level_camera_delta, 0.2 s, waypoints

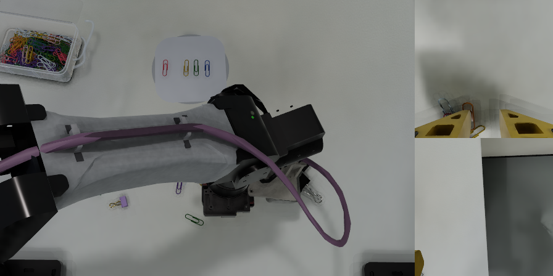R 357 381 277, 1 89 46, 100 -1 0, 94. L 15 676 139, -4 100 -1, 1 -1 -100, 20. Camera 695, -1 95 31, 100 1 0

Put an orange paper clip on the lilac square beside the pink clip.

R500500500500500500501 L506487504500499497499
